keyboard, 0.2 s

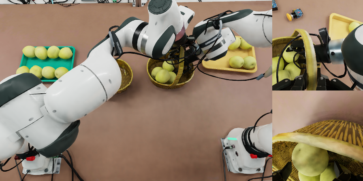R 195 884 483, -69 72 -8, 58 48 -66, 88. L 210 665 460, 42 89 19, 91 -42 -3, 21. Camera 938, -1 94 35, 100 1 0

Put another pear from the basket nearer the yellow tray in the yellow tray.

L> x21
